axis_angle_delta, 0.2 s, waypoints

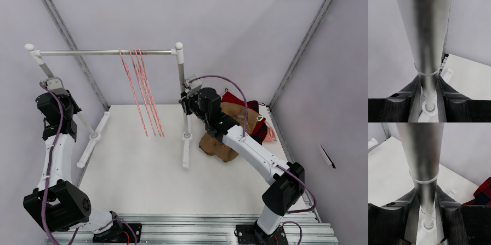R 455 25 355, 81 57 -11, 58 -81 5, 18. L 455 519 353, 90 42 -12, 42 -91 -4, 19. Camera -75 -2 861, 62 3 -78, 1 -100 -2

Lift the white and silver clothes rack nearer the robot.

right position: -0.3 -0.1 1.9; rotation: 0.79 -0.61 0.00 3.1; gripper: 0.0
left position: -0.2 -0.2 1.8; rotation: 0.52 -0.84 -0.15 3.2; gripper: 0.0
